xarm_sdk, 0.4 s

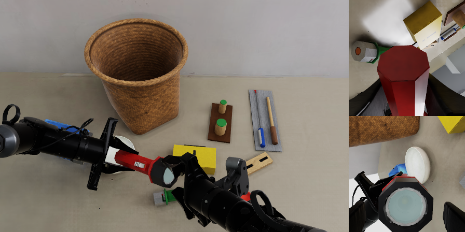R 265 -22 175, 64 62 -45, -39 -24 -89, 78. L 336 83 115, 7 -83 -55, 83 -25 49, 34. Camera -15 -27 723, 63 1 -78, 2 -100 0
right.set_servo_cartesian([264.5, -21.7, 174.6, -116.9, 5.1, -48.6])
right.set_gripper_position(664)
left.set_servo_cartesian([335.7, 83.1, 115.4, 138.1, 42.3, 41.9])
left.set_gripper_position(289)

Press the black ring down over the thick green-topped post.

right.set_servo_cartesian([278.6, -5.9, 164.5, -116.2, 5.2, -48.5])
left.set_servo_cartesian([335.7, 83.1, 115.3, 138.1, 42.3, 41.9])
left.set_gripper_position(0)
